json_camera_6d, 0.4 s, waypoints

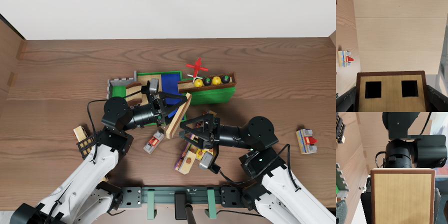R 44 51 521, -99 -12 7, -3 -37 -93, 89. L 42 -23 542, 96 -27 8, -2 -35 -94, 63. Camera 806, -2 -34 -94
{"right": {"position": [0.044, 0.051, 0.521], "rotation": [-0.138, 0.921, -0.364, -0.026, -0.371, -0.928], "gripper": 0.089}, "left": {"position": [0.042, -0.023, 0.542], "rotation": [-0.284, -0.897, 0.339, -0.021, -0.348, -0.937], "gripper": 0.063}}

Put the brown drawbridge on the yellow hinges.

{"right": {"position": [0.031, 0.043, 0.518], "rotation": [-0.170, 0.921, -0.351, -0.018, -0.359, -0.933], "gripper": 0.089}, "left": {"position": [0.042, -0.023, 0.542], "rotation": [-0.285, -0.897, 0.338, -0.021, -0.347, -0.938], "gripper": 0.050}}
